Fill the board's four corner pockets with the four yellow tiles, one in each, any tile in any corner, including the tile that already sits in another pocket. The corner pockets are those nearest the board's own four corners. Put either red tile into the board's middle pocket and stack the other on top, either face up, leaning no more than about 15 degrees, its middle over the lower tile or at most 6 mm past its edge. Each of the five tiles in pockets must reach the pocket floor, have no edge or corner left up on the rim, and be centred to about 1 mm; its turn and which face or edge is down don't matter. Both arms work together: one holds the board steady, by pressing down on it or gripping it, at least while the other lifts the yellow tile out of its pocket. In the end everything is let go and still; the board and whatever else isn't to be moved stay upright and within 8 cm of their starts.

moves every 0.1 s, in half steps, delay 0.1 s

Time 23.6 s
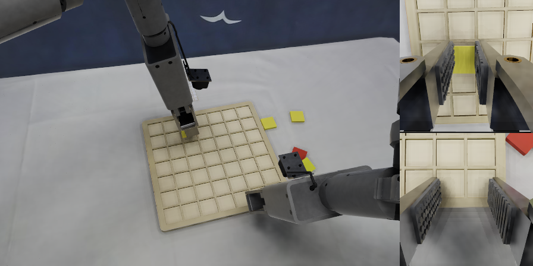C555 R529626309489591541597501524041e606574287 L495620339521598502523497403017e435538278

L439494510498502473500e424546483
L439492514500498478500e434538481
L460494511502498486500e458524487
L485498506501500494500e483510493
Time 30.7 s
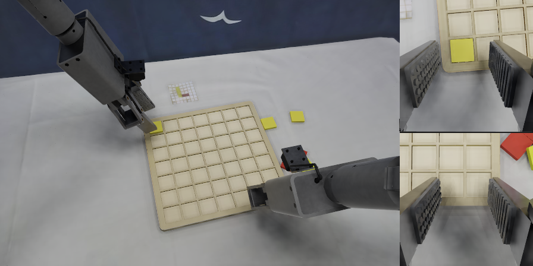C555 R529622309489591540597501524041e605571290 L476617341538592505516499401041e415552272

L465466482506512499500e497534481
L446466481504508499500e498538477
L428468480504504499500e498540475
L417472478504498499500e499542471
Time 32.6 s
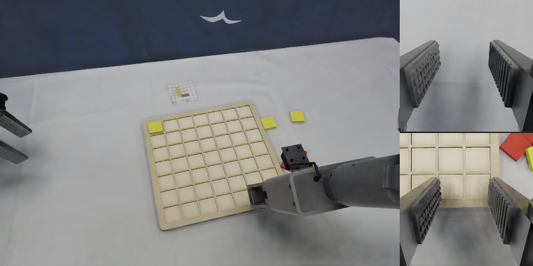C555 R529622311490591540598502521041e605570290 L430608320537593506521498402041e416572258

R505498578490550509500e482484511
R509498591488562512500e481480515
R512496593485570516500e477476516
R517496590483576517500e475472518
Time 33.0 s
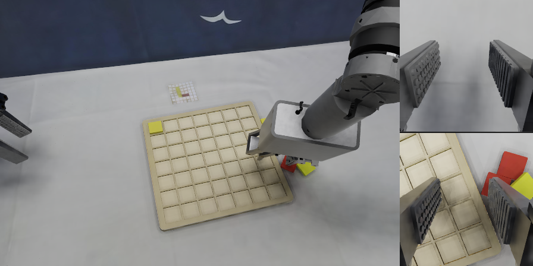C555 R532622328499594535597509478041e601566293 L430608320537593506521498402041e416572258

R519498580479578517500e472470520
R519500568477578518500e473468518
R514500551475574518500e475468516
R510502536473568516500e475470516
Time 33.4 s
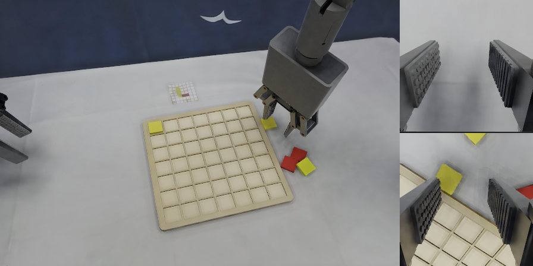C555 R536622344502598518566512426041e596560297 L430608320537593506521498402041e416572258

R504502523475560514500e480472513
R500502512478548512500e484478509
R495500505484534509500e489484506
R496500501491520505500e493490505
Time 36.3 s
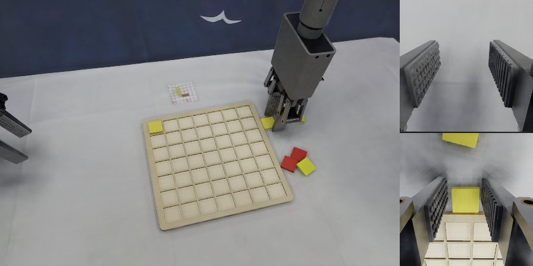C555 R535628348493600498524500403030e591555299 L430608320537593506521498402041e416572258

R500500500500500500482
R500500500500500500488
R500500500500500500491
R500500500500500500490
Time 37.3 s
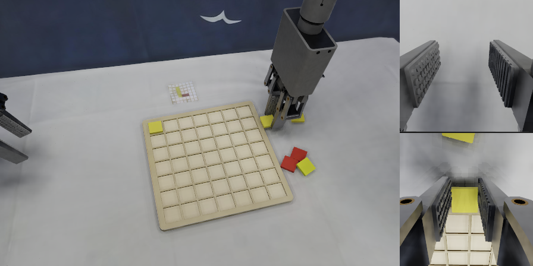C555 R535625347493600497525499403023e591554299 L430608320537593506521498402041e416572258

R500480500
R498494502
hold
hold
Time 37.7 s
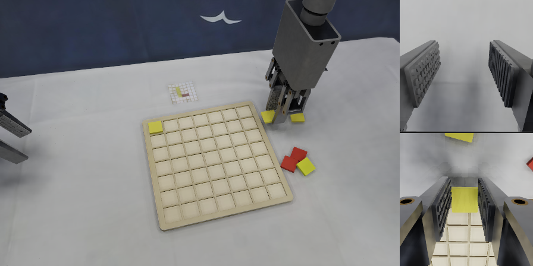C555 R534622348493600498525500403023e590553300 L430608320537593506521498402041e416572258

hold
R489498492500492500490e494496499
R456496474502472498490e478490496
R417494449507448497490e459482491
R393494425511428498490e446478485
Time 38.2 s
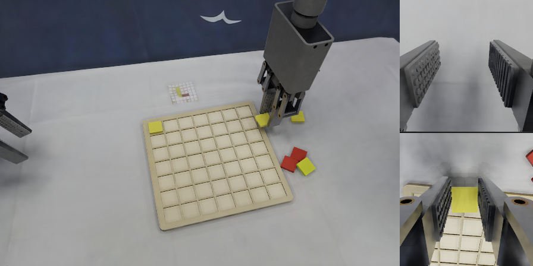C555 R529622344495600498539500408023e587551299 L430608320537593506521498402041e416572258

R382494407511416494490e436470481
R384494395514408490490e427462477
R393494390516404489490e430460472
R412498398516406487490e432460470
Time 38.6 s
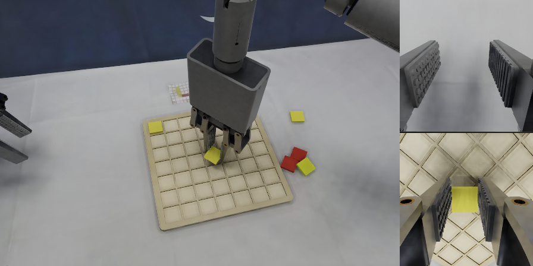C555 R504620324499600505588504452023e574545295 L430608320537593506521498402041e416572258

R432502409517414485490e440462470
R451504429515428486490e450466473
R468502452512448488490e463474478
R484502473508470491490e476484484
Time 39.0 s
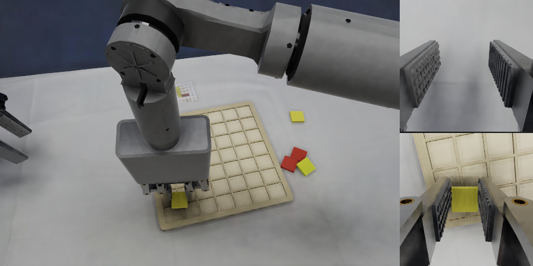C555 R491621306503599516599496511023e562538289 L430608320537593506521498402041e416572258

R494500489502488498490e493494495
hold
hold
hold
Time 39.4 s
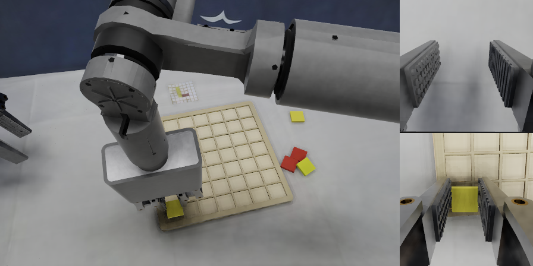C555 R489621304503598519598493520023e560536288 L430608320537593506521498402041e416572258

hold
R500506500e496502497
R500516502e497508493
R500518502e499510494
R500510498e499506496
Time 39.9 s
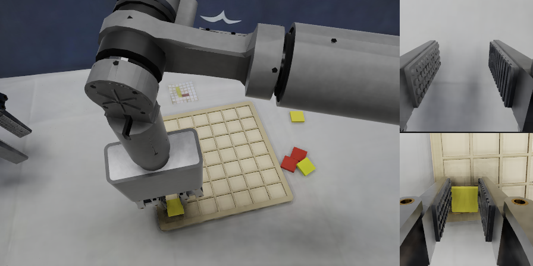C555 R490623305503598519598493520023e560537288 L430608320537593506521498402041e416572258

hold
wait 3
R498500500
R496500499
R498502500
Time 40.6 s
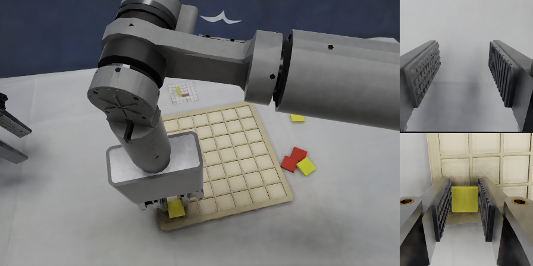C555 R490624305503598519598493520023e560538287 L430608320537593506521498402041e416572258

R500504500
R500504500
R498504500
R496504497e496488501
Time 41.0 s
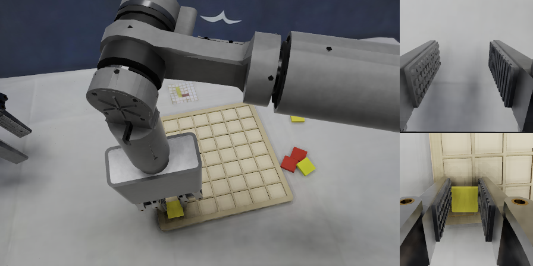C555 R489624305503598519598493520023e560537287 L430608320537593506521498402041e416572258

R496504497e496486501
hold
R498500500
R496500497
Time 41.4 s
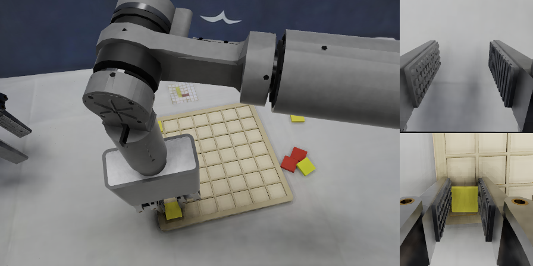C555 R489625304503598519598493520023e559536287 L430608320537593506521498402041e416572258

R496502497
R494502497
R494500497
hold
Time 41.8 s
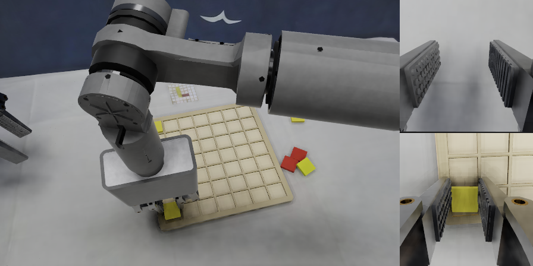C555 R488625304503598520598493520023e558536286 L430608320537593506521498402041e416572258

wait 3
R500502498
R501502496499500504490
R501502494
R503504494497500504490
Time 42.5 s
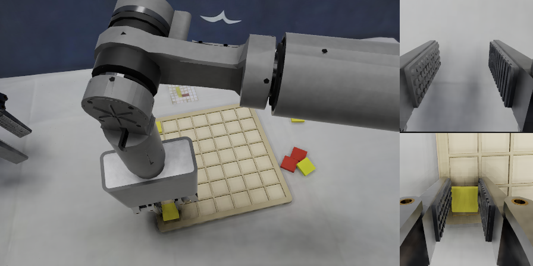C555 R488625304501598520598495520023e559536287 L430608320537593506521498402041e416572258

R501502496
R502502498
R501502496500500502490
R501502494
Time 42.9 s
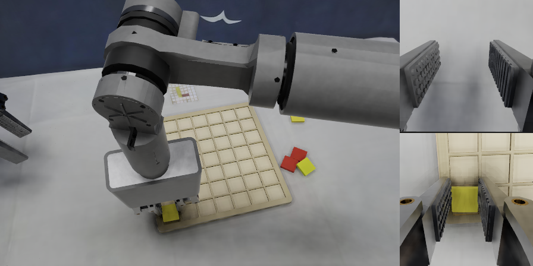C555 R488625303499598519598497520023e561537288 L430608320537593506521498402041e416572258

R503502494500500502490e508492512
R501502494e506490511
R500500500500500500490
R500500500500500500490
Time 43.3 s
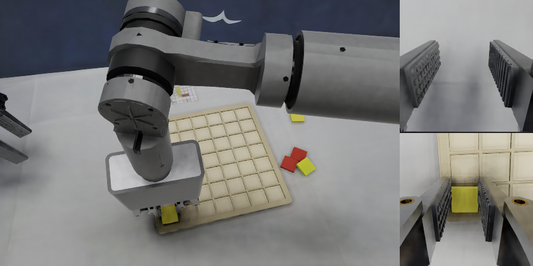C555 R487624303498598519598498520023e562537289 L430608320537593506521498402041e416572258

R504518501
R501506506
R496498511
R496500510
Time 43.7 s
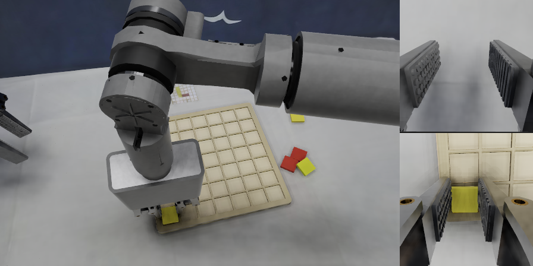C555 R487625303498598518598498521023e562537289 L430608320537593506521498402041e416572258

R500500500
hold
R501500496
R501500496
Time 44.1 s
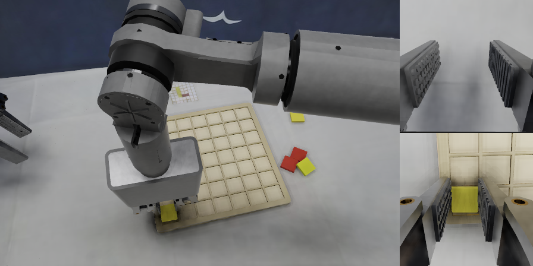C555 R487625303498598518598498521023e561537289 L430608320537593506521498402041e416572258

hold
hold
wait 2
R500498498
R502496500
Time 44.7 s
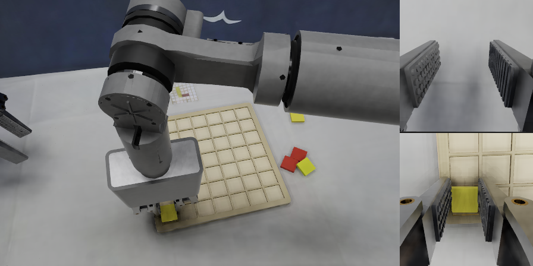C555 R487625303498598518598498520023e562537289 L430608320537593506521498402041e416572258

R502498498
hold
R501500496
R501498496
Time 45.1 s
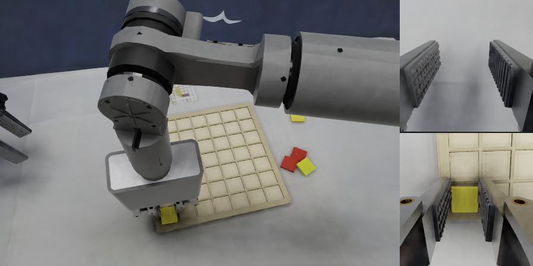C555 R487625302498598518598498521023e562537289 L430608320537593506521498402041e416572258

hold
Re499490504
Re499490504
hold
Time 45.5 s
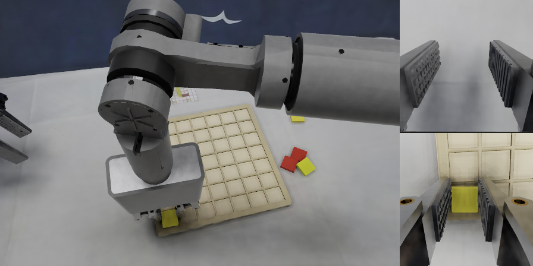C555 R488625301498598518598498521023e562537289 L430608320537593506521498402041e416572258

hold
hold
hold
R500502498
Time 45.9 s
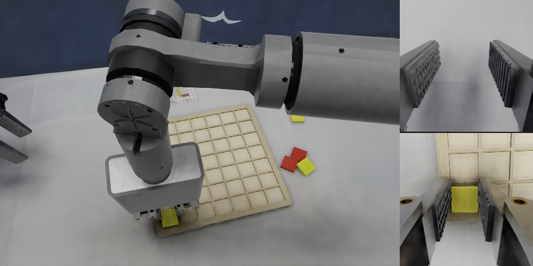C555 R488625301498598518598498521023e562536289 L430608320537593506521498402041e416572258

R501500496
R501500494
R503500496
hold
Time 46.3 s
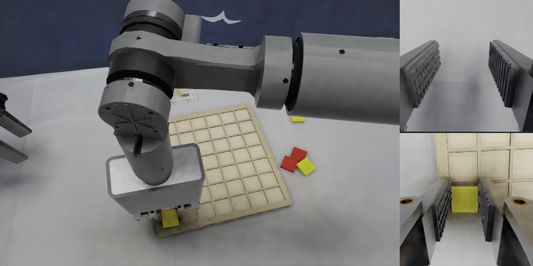C555 R488625301498598518598498520023e562536289 L430608320537593506521498402041e416572258

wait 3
R500502500
R500504500
R501504496
R501502496
hold
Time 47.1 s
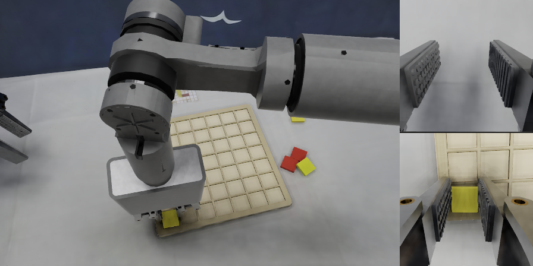C555 R488625301498598518598498521023e562537290 L430608320537593506521498402041e416572258

hold
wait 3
R500498498500500500520
R500496498500500500520
R500492500500500500517
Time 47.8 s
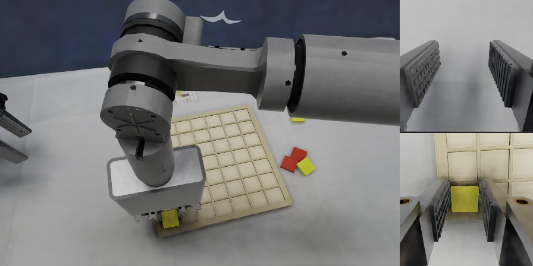C555 R488625301498598518598498520031e562536290 L430608320537593506521498402041e416572258

R500484500500500500506
R500482502
R500482502
R500488500
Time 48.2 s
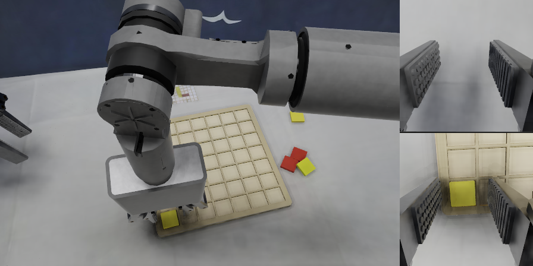C555 R488623300498598518598498520040e562536290 L430608320537593506521498402041e416572258

R498496500e497488504
Re498490502
hold
hold
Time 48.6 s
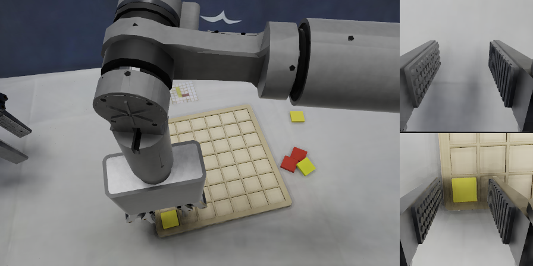C555 R488622299498598517598498521040e562534291 L430608320537593506521498402041e416572258

hold
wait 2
R501498504e504502503
R506496513498500502500e513510506
R516494527493500503500e524522512
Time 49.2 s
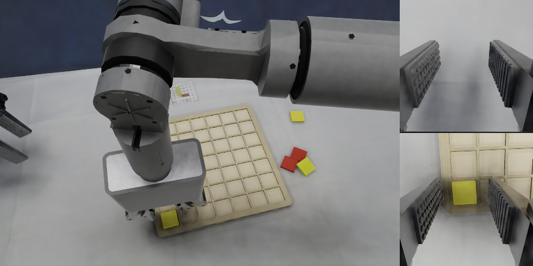C555 R488621301498598518598499521040e563535291 L430608320537593506521498402041e416572258

R527494543491500503500e534532516
R539494559491504503500e542540515
R554496574491506503500e550544517
R572498589491508503500e560548518
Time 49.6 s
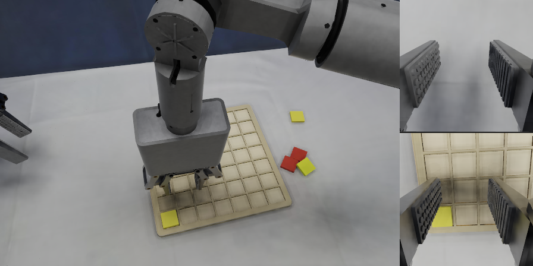C555 R495619312496599512598501520040e571541294 L430608320537593506521498402041e416572258

R589500598491510503500e564548515
R610506602494512501500e569548512
R625510598494516499500e569548510
R633514590494516497500e564540505
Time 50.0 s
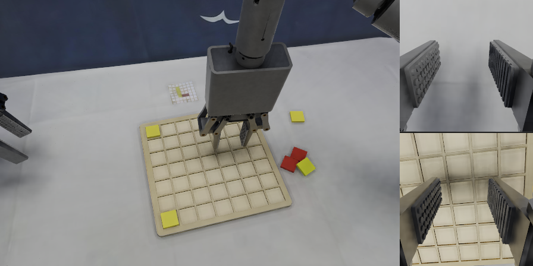C555 R516619333496600508599503513040e584551297 L430608320537593506521498402041e416572258

R631514575494514497500e560536502
R616510556496514497500e551530501
R591510540498510498500e539522499
R553508521498506498500e522512500
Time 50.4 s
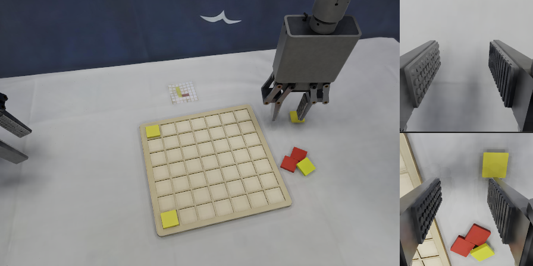C555 R542622348499600505600501503040e595558298 L430608320537593506521498402041e416572258

R521504508e508504501
hold
hold
hold
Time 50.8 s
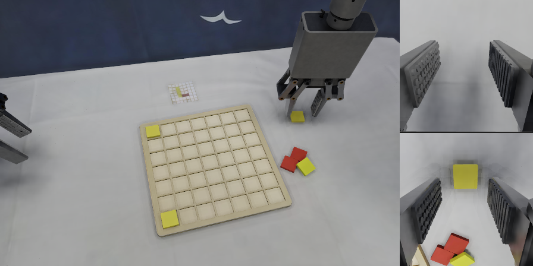C555 R547622350500600505600500501040e598560298 L430608320537593506521498402041e416572258

hold
R500508498e501506496
R501522494e502514490
R503526494500498500500e502516488
R503514496e503508494
hold
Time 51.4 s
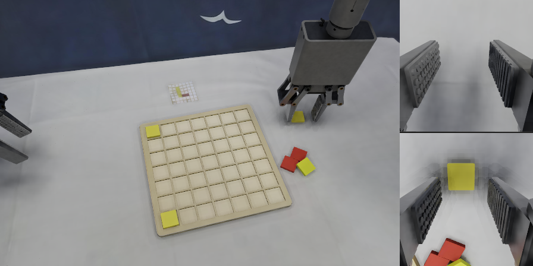C555 R548626350501600505600499501040e598561297 L430608320537593506521498402041e416572258

hold
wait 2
R496504501500500500506
R494510501500500500506
R496508499500500500505
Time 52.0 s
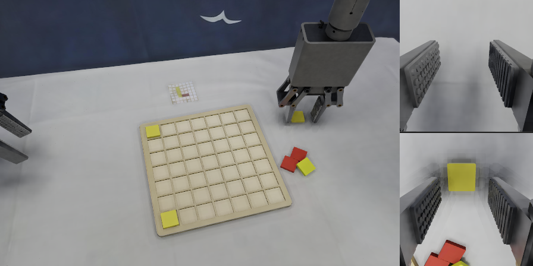C555 R548627350501600505600499502043e598562297 L430608320537593506521498402041e416572258

R498508500
R500504500500500500488
R500500498500500500488
R500500500500500500490
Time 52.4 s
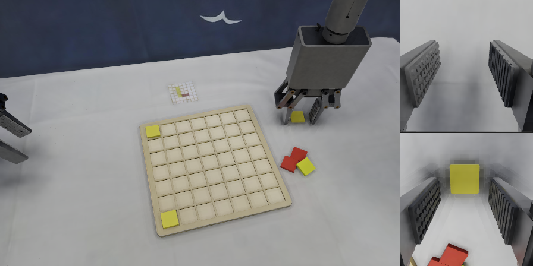C555 R547628350501600505600499501037e598562296 L430608320537593506521498402041e416572258

hold
hold
hold
hold
R500500500500500500482
